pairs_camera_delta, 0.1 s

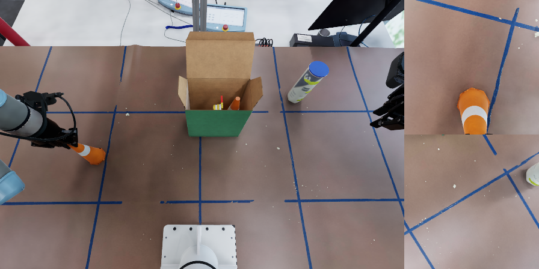R 492 -46 530, -1 35 94, 50 -81 31, 40. L -451 34 651, -1 35 94, 97 -23 10, 22. Camera 796, 1 -35 -94

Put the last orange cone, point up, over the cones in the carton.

R: position x=+0 y=+0 z=+0 rotation rx=+0.0 ry=-0.1 rz=+0.0 grip=-1 | L: position x=+0 y=-1 z=-3 grip=-22
